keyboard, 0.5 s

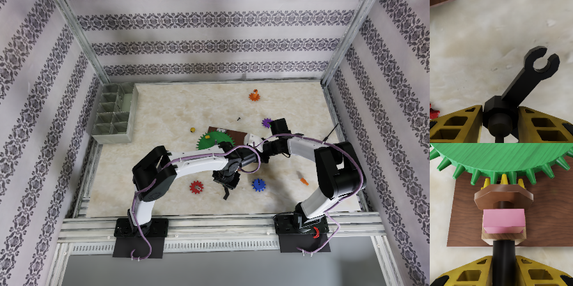R 138 906 464, -69 71 14, 21 2 98, 15. L 35 903 334, 0 100 -1, 89 0 -46, 26. Camera 957, -1 87 50, 100 1 0

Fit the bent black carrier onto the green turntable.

R> d1 f2 x11 L> a10 r12 w7 e2 x12
